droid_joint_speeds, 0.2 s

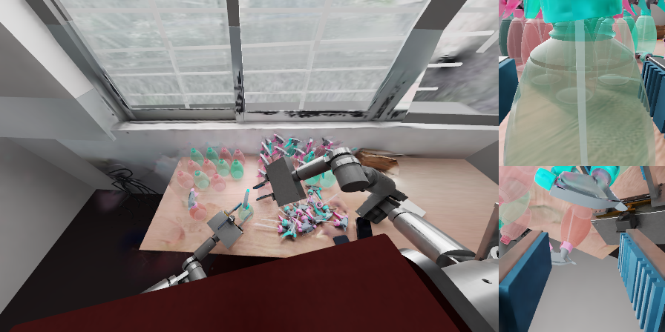R joints 144 -68 35 118 63 -79 -23, 304 -98 266, 18 64 -75, -95 -8 -30, 37. L joints -79 -90 149 -65 -6 -32 15, 314 -40 99, 57 -82 0, -82 -57 0, 63. Torso joints 194. Base. Head -11 51. Camera 60 -15 754, 61 -12 -78, -20 -98 0

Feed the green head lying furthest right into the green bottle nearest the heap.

[0.00, 0.01, 0.01, 0.00, 0.01, 0.01, -0.21, 0.51, 0.00, 0.00, 0.00, 0.00, 0.00, 0.00, 0.00, 0.23, 0.000, 0.000, 0.000, 0.00, 0.00, 0.00]
